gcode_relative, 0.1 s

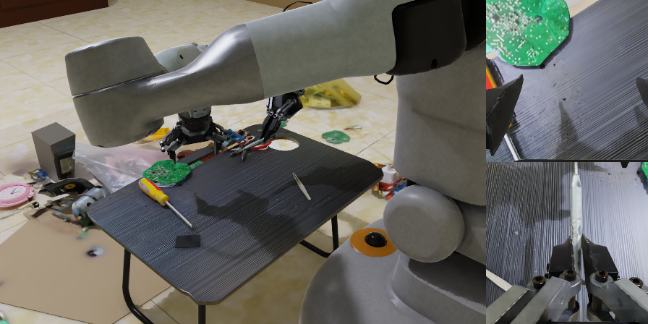R 436 -23 110, 0 67 -74, 100 0 0, 8. L 517 119 79, 36 -28 -89, -50 -86 7, 91. Camera -274 767 658, 61 -62 -50, -71 -70 0

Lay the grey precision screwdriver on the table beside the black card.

T1 G91 G1 X0.0 Y0.0 Z0.0 A0.0 B0.0 C0.0 S0.0
T2 G91 G1 X-7.5 Y-4.1 Z6.4 A-1.0 B-1.1 C-5.8 S92.2
